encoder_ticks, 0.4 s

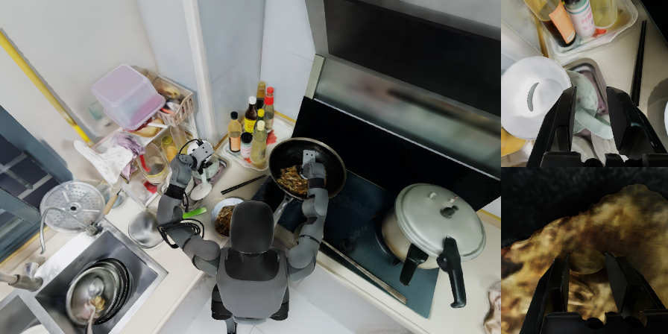R joints -99 -39 36 67 65 68 -5, 443 -200 86, 55 -1 -84, -7 -100 -4, 31. L joints -89 71 -39 16 -29 53 -60, 395 205 188, 60 -42 -68, -72 -64 -24, 27. Camera -176 17 999, 56 2 -83, 7 -100 3
926,1608,2459,2812,2792,2825,1994,31,1033,2859,1607,2231,1717,2656,1360,27

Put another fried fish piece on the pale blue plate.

907,1602,2460,2805,2791,2845,1995,27,1033,2859,1607,2231,1717,2656,1360,28
